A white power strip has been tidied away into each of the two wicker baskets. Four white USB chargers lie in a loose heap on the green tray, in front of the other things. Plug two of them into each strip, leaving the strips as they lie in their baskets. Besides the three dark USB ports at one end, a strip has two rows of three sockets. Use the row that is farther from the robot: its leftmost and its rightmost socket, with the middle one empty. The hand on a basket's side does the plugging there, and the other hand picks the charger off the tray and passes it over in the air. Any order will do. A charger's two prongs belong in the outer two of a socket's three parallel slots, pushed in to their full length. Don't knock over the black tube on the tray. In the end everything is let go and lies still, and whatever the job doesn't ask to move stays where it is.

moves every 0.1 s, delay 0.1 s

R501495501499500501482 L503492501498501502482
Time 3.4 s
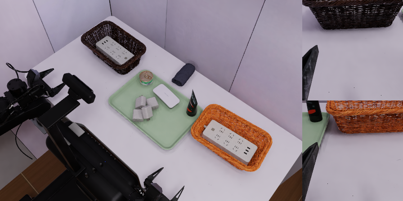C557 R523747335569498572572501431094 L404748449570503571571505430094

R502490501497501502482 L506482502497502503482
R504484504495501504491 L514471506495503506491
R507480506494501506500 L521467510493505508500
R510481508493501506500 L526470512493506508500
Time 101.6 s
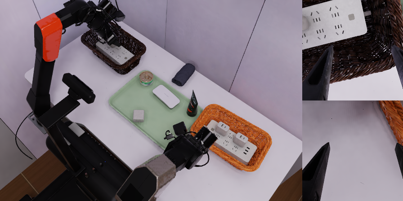C557 R541752363517585550591467526070 L466734482541588524551500414062

R506496495498502496500 L519510478501507498500
R506495494498503496500 L524514472501508498500
R505496497499502497500 L515511479500506499500
R505496497499502497500 L513510479501506499500
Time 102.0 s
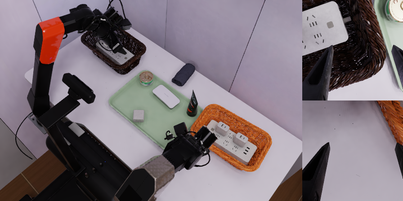C557 R542751361522586547590464524070 L473738475544587522545501410062

R506496495498502496500 L515512475501507498500
R506494494498503495500 L518515468500509498500
R504495496499502497500 L512511477500506499500
R504495497499502497500 L510511477500505499500
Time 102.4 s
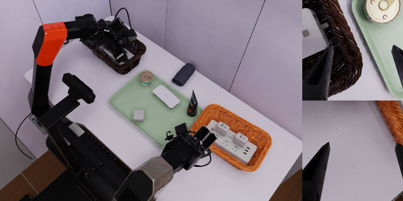C557 R544750359527586543589460523070 L478743466547586519537501407062

R506495495498502496500 L511512472501506498500
R506494494498502496500 L512516466501509498500
R504496496499502497500 L507511476500506499500
R504495496499502497500 L504511476500505499500
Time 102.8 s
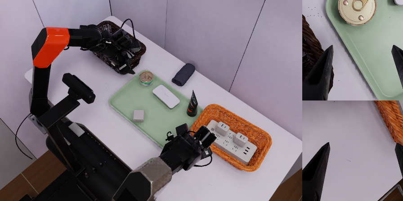C557 R546748357532586540587457522070 L483748456551585516529501404062

R505495495498503496500 L505512471501507498500
R506494494498503495500 L505516464500509498500
R503495496499502497500 L503511475500506499500
R503495496499501497500 L500511475500505499500
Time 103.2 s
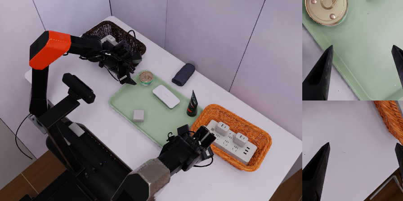C557 R548747354538585535586453520070 L484753446554584512521501402062

R505494495498502496500 L500512470500506498500
R505493494498503496500 L498516463500509498500
R503495497499502497500 L498511475500506499500
R503495497499501497500 L495511476500505499500
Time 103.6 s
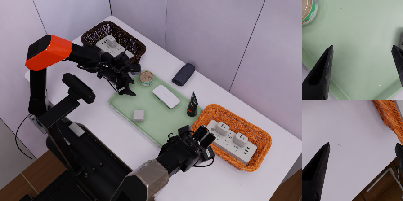C557 R550745351544584531584449519070 L484759433556583507512500401062

R503495496499501497500 L494512472500506497500
R503494496499502497500 L492514468500508498500
R503495497499502498500 L493510475500506499500
R503496497500501498500 L494507480500505499500
